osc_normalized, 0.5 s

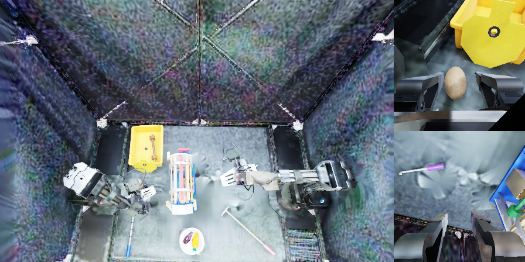R 54 -154 240, 33 11 -94, -35 94 -1, 30. L 50 310 61, 75 32 -58, 40 -92 2, 47. Camera -225 -6 1236, 45 2 -89, 2 -100 -1

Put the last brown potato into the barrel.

[0.000, 0.000, 0.000, 0.000, 0.000, 0.000, 0.07, -0.005, 0.032, -0.165, 0.011, -0.005, 0.000, -1.00]
